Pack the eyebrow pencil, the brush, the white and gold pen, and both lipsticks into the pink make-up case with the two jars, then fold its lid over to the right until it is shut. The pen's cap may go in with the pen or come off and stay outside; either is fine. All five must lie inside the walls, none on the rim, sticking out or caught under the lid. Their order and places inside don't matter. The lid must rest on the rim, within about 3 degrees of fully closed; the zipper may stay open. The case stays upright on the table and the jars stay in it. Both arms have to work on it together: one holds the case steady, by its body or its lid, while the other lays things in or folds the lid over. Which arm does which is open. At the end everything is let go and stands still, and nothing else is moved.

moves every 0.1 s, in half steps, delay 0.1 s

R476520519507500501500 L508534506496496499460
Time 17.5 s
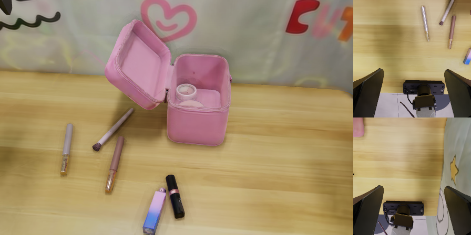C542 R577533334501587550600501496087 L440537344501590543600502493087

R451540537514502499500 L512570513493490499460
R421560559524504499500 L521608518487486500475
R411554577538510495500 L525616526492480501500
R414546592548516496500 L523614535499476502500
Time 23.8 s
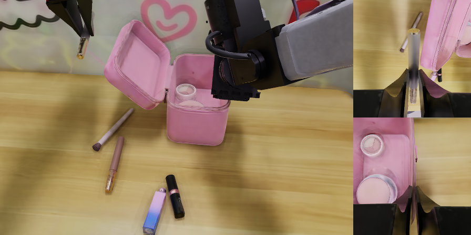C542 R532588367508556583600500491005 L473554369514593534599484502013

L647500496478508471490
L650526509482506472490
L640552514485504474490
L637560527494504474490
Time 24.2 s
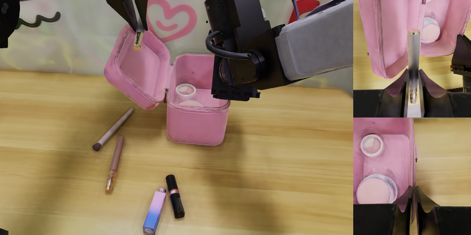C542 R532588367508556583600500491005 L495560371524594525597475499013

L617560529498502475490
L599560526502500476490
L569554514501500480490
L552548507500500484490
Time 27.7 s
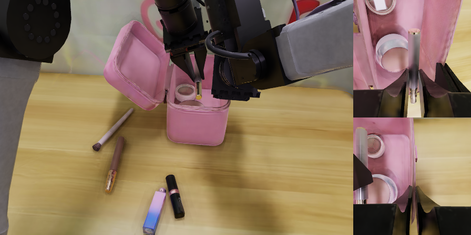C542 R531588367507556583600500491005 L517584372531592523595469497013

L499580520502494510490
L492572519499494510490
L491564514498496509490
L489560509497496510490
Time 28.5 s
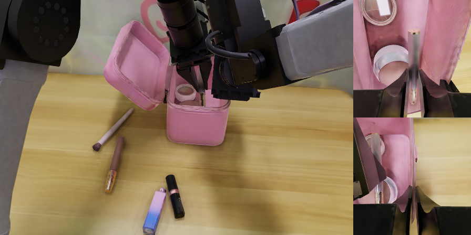C542 R531588367507556583600500491005 L518593373527593524596473498013

L496510505
L499496504
L499494502
L499494502
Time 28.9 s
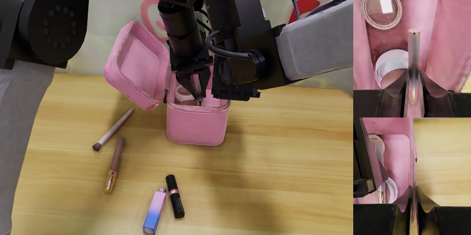C542 R531588367507556583600500491005 L518595374526593524596473499013

L498494499
L500494497
L501494498
L500494497
L498494499
L500494497
L500494497
L500494497
L498494499
L500494497
L501494498
L500494497
L498496499
L521494515508494494490
L544494532519488487490
L551512545527484484490
L552530557534484482490
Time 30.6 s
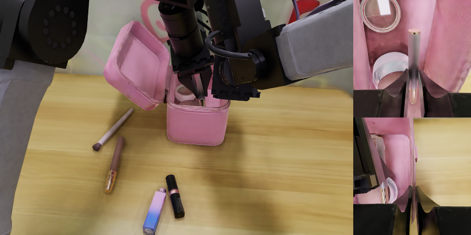C542 R531588367507556583600500491005 L520597376527592528596471502013

L544534550530488483490
L534542547525492489490
L525526539519496493490
L520518532515498494490
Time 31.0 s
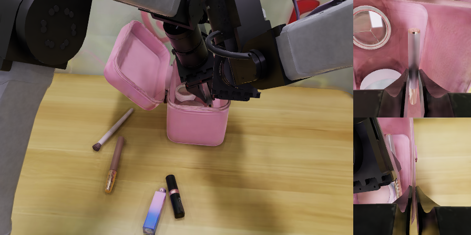C542 R532588367507556582600500491005 L524600379531587538594465504013

L516518521510498498490
L514518514506500500490
L512518513
L511520512
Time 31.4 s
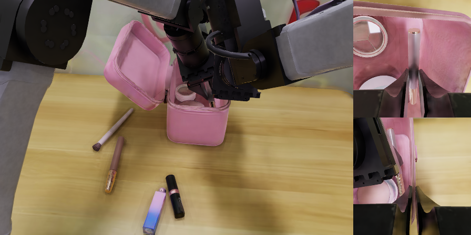C542 R532588367507556582600500491005 L524600381532586541593464503013

L509520511
L506518508
L503512505
L502504504
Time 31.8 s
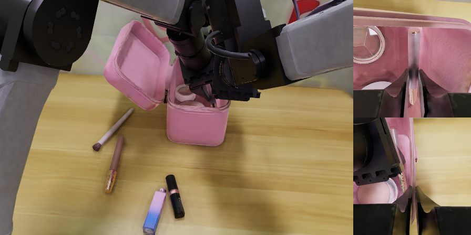C542 R532588367507556582600500491005 L525603381532585541593464503013

L503496503
L503494503
L503494503
L502494501
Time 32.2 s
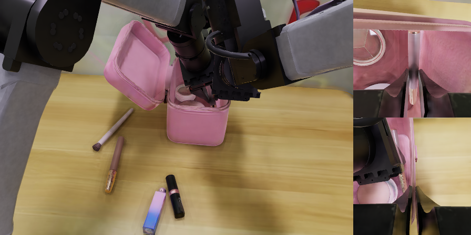C542 R532588367507556582600500491005 L526603382532585542593464502013

L502494501
L502496501
L502496501
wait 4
L498500499500500500514
L498500499500500500511
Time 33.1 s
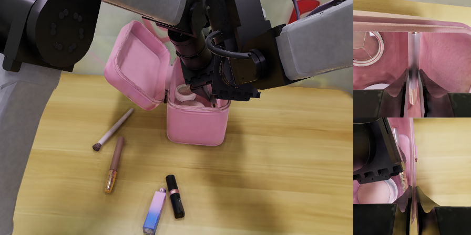C542 R532588367507556582600500491005 L526603382532585542593464502014

L498500499500500500509
hold
hold
hold
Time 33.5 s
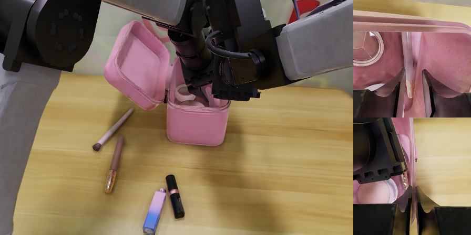C542 R532588367507556582600500491005 L526603382532585542593464502024

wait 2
L487460497
L477420496
L463368495497500500500
L453320494496502499500
L441310489497504497500
L428332473493508499500
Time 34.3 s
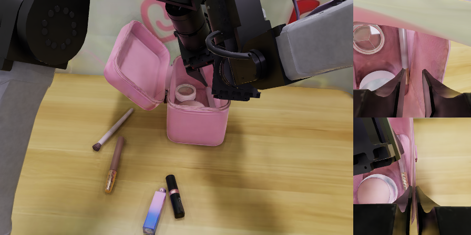C542 R532588367507556582600500491005 L523583385532584544593463503024

L419392426483518499500
L417436391477526499500
L425470347475532502500
L438484322478534505500
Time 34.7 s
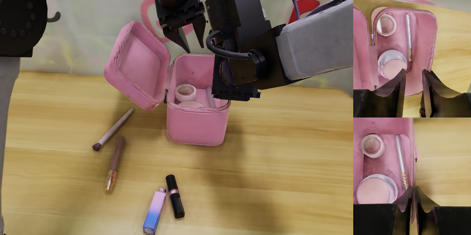C542 R532588367507556582600500491005 L510570376534586538593464500024

L453498311484532510500
L465510313490530515500
L469530319495528522500
L462546331498522527500
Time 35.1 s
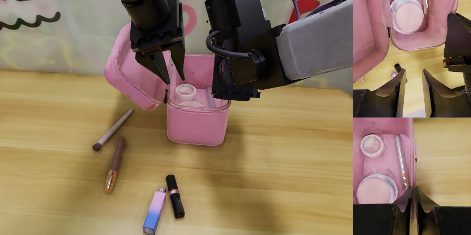C542 R532588367507556582600500491005 L504572347532591526595470488024

L450564348501516533500
L446572363506512536500
L451576385507508535500
L455580402507502535500
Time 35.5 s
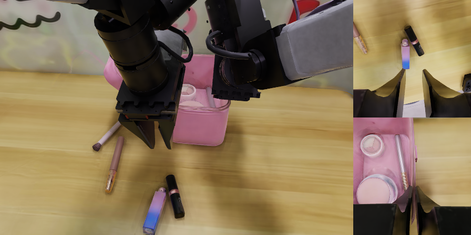C542 R532588367507556582600500491005 L498584320519596522596487474024

L465578439506496526500
L474576465506492521500
L484548491507490511500
L490526502506492505500
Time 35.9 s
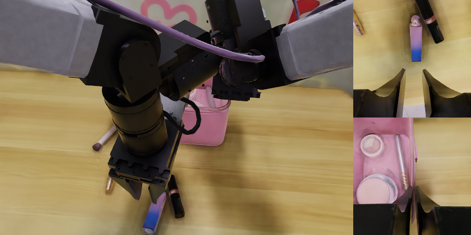C542 R532588367507556582600500491005 L495596311507597523596499473024

L490512502503494503500
L488510498502494504500
L484510494499496507500
L482508493498496506500
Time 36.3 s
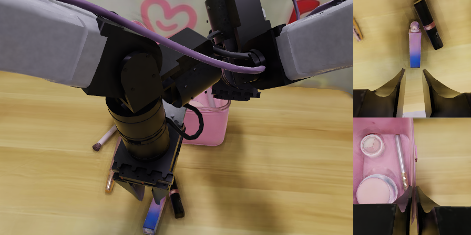C542 R532588367507556582600500491005 L495596313508596526597499474024

L485508493498496506500
L488506492
L491502495
L495500496
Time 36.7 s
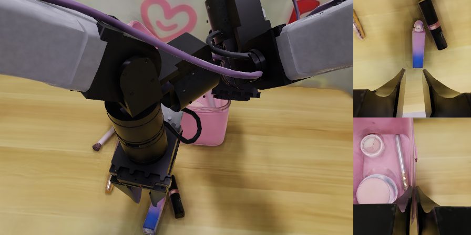C542 R532588367507556583600500491005 L494597312506596526597500476024

L495500496
L495500496
L495500496
L495500496
L495500496
hold
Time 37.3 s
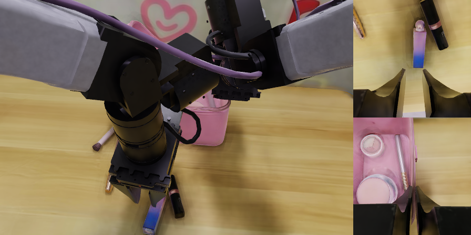C542 R532588367507556583600500491005 L494597312506597525597501476024

hold
hold
hold
hold
L510520498500502500528
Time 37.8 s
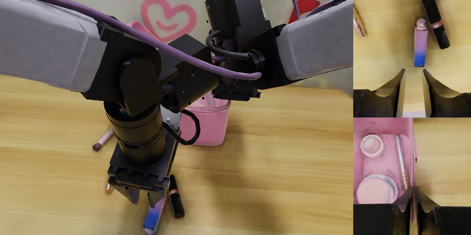C542 R532588367507556583600500491005 L494597312505597525597501476024

L519544496500502500528
L520558498501502498517
L523562507
L524548515506498492500
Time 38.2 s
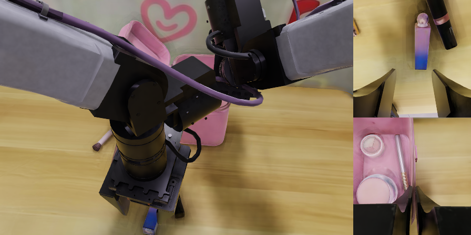C542 R532588367507556583600500491005 L493605309501598522596504474051

L529536519508498491500
L526522519508498491500
L523512517505498491500
L520506514504498493500
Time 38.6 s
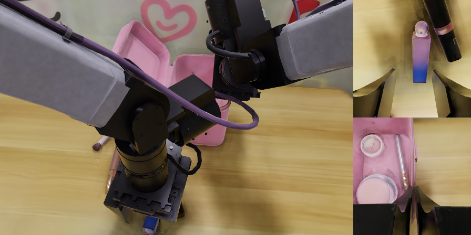C542 R532588367507556583600500491005 L494609309503597523597503474051

L515506513504498495500
L512506510504498495500
L512504510504498495500
L511504509
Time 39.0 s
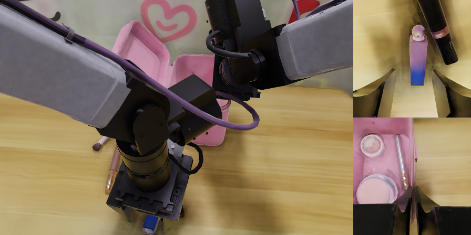C542 R532588367507556583600500491005 L495609310504597524597502475051

L506502505
L503502503
hold
hold
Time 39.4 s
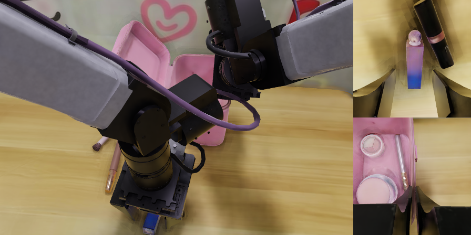C542 R532588367507556583600500491005 L496610311505597525597501475051

hold
hold
L498500499499500502460
L498500499500500500460
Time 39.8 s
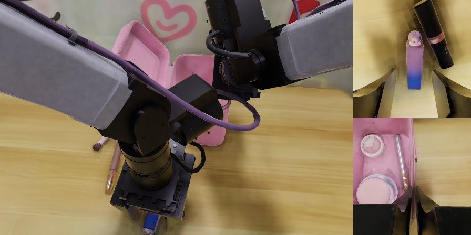C542 R532588367507556583600500491005 L496610311505597525597501475036

L498500499500500500465
L498500499500500500483
L498500499500500500483
L498500499499500502483
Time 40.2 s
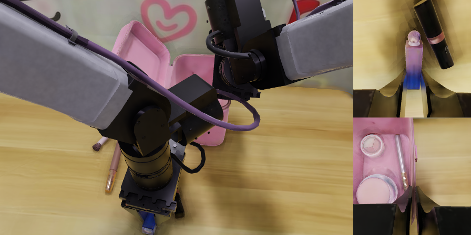C542 R532588367507556583600500491005 L496610311505597525597501475019

L499464504501500496490
L501428508502500491490
L510388537509502474490
L524356568518502457490
L533358594514504452490
L541370600509508455490
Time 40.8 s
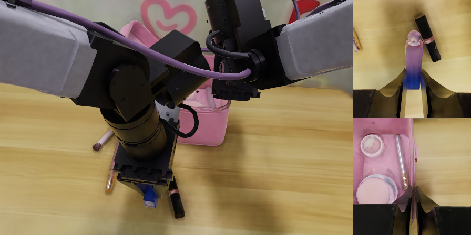C542 R532588367507556583600500491005 L497593321518592535597488480019

L548388611502512460490
L551400616498512462490
L547416624496512468490
L545422627496510471490
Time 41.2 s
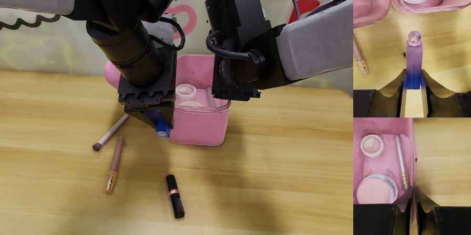C542 R532588367507556583600500491005 L502578342531587537595473484019

L544430631497508476490
L541436637498504480490
L547448634499498486490
L550458629501494490490
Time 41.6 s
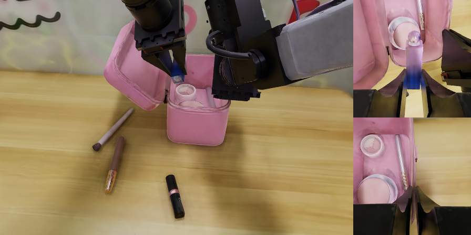C542 R532588367507556583600500491005 L508570367536584539593466488019

L557480603501492496490
L555498583500488500490
L545526549499488502490
L542544528499492502490
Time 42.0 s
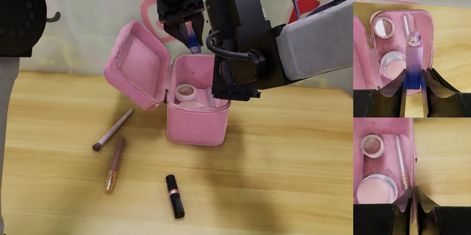C542 R532588367507556583600500491005 L516571383535584542594465492019

L531558510502494504490
L524564512508494509490
L518574516512496513490
L519574521515496513490
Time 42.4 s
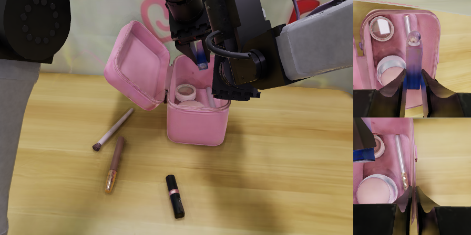C542 R532588367507556583600500491005 L519582381527587540596472495019

L518574525515498513490
L514576530514498514490
L510574529510500513490
L506574524505502512490
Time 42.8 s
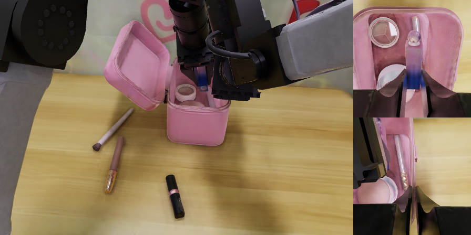C542 R532588367507556583600500491005 L520595381519589542598482495019

L506564518504502508490
L506554515505504504490
L507532514506504500490
L510514516507504498490
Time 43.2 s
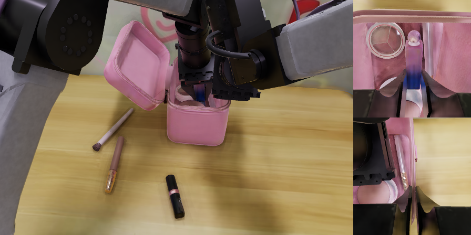C542 R532588367507556583600500491005 L519604381514590541599486496019

L511504518507504498490
L511502518507504498490
L511504515506504500490
L510504513506504500490
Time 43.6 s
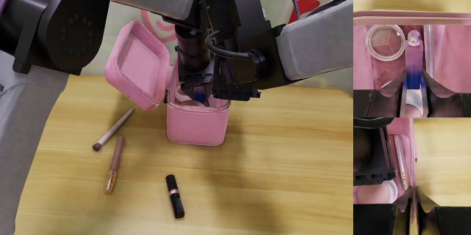C542 R532588367507556583600500491005 L519604382515590542599486496019

L508502512504504498490
L508496509504504498490
L506492508
L505492507
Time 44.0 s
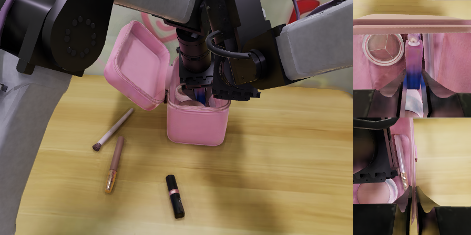C542 R532588367507556583600500491005 L520605382515589543599486495019

L503494505
L505494504
L503496503
hold
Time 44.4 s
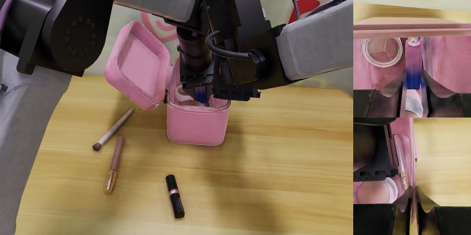C542 R532588367507556583600500491005 L520605383516589544599486494019

hold
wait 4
L500500500500500500514
L501500498500500500511
L501500498500500500509
